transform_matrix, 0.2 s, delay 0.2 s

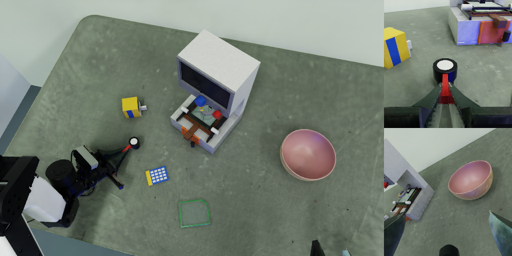R 229 -252 200, 93 23 -30, 3 -84 -54, 88. L 377 267 31, 83 -48 -27, -50 -87 0, 6. Camera 159 7 787, 40 10 -91, 24 -97 -1
right matrix: 0.372 0.034 0.928 0.229 -0.489 -0.842 0.227 -0.252 0.789 -0.538 -0.297 0.200; gripper: 0.088
left matrix: 0.239 -0.501 0.832 0.377 -0.134 -0.865 -0.483 0.267 0.962 0.004 -0.274 0.031; gripper: 0.006

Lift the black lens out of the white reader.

right matrix: 0.372 0.034 0.928 0.229 -0.490 -0.842 0.227 -0.252 0.789 -0.538 -0.297 0.200
left matrix: 0.242 -0.494 0.835 0.377 -0.130 -0.869 -0.477 0.268 0.961 0.007 -0.275 0.029; gripper: 0.000
